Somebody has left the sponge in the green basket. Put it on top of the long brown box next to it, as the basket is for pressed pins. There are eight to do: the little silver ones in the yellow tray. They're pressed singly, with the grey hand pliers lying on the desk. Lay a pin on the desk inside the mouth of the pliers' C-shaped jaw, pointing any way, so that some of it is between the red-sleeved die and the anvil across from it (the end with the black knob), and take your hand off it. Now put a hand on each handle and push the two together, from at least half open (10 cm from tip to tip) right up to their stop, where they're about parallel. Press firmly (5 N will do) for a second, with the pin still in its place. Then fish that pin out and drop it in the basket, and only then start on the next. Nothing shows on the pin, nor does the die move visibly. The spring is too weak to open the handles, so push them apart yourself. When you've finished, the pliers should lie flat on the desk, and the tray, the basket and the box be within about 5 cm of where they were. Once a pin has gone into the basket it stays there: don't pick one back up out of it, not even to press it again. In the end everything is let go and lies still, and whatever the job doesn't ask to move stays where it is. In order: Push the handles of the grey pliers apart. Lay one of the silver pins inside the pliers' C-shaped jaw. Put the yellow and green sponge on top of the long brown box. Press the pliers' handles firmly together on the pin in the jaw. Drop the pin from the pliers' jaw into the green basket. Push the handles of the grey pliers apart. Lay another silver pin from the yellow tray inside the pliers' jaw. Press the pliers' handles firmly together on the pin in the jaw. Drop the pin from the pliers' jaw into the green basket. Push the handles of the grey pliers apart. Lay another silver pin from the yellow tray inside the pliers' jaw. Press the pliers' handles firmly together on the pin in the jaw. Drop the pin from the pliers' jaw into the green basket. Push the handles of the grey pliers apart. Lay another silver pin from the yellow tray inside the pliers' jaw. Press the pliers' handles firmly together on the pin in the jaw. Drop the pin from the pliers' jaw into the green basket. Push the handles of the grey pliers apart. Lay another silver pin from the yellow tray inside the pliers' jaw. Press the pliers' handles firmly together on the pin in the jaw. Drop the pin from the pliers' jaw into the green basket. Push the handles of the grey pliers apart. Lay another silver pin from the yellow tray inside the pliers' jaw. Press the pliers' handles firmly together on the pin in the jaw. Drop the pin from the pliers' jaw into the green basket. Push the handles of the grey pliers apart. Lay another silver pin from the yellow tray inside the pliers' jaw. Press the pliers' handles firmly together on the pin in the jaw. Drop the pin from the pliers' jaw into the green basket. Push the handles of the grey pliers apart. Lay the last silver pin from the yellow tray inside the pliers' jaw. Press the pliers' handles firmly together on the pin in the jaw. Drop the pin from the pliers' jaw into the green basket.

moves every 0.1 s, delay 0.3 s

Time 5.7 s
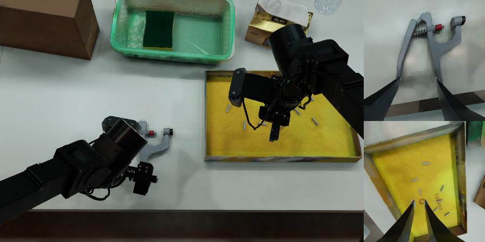C567 R546700332489599505528499596020 L472709304509597523597497477069

R499500497 L500469563508497500506
R499500497 L500476566508497501506
R499500497 L501481570509496501507
R499500497 L502482571511496500500
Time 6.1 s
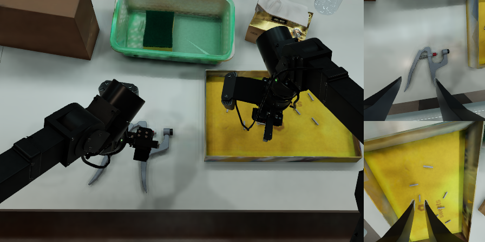C567 R545704333491600502526500597020 L474695319510595530598496481067

R499500497 L506488571511496500506
R500500497 L510492573512496499500
R500500498 L515500573512495499506
L519506572512495499500
